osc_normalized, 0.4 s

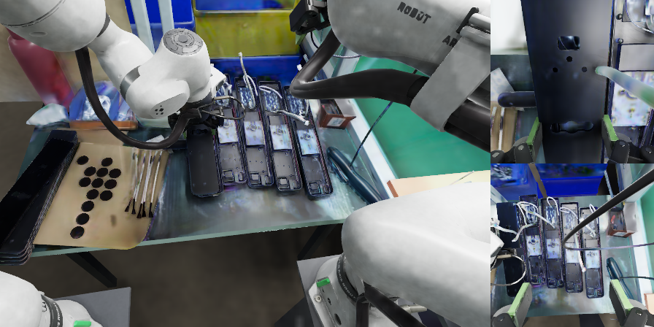R 358 -248 417, 50 -1 -86, -4 -100 -1, 91. L 453 -15 78, 23 -5 -97, 1 -100 5, 72. Camera -107 1 711, 56 -16 -81, -17 -98 8

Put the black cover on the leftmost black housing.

[0.000, 0.000, 0.000, 0.000, 0.000, 0.000, -1.00, -0.003, -0.003, 0.003, 0.000, 0.000, 0.000, 0.28]
